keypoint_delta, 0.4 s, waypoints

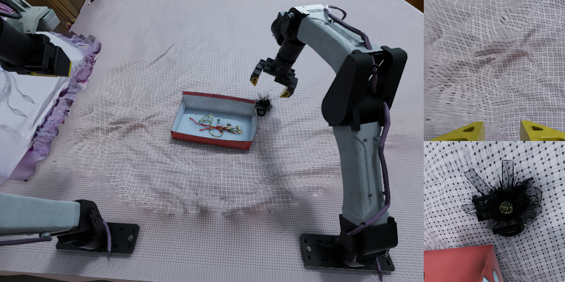R 192 438 547, -15 98 15, 89 20 -41, 94. L -345 238 369, 1 87 49, 100 2 -5, 22. Camera 548, -2 81 59, 100 3 0

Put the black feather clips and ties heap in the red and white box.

R513514507490498496493503485 L500500500505500500496500500
